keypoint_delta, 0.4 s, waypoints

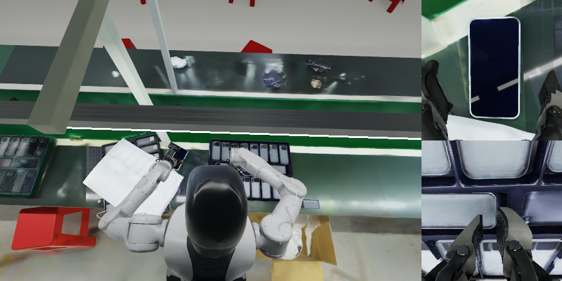R 170 1268 317, 0 100 -1, 100 0 -6, 14. L -209 1249 384, 23 76 61, 90 8 -43, 100. Camera 1323, 1 93 37, 100 -1 0

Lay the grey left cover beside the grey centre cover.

R502507502507501501498500502 L500500500495499502504500498
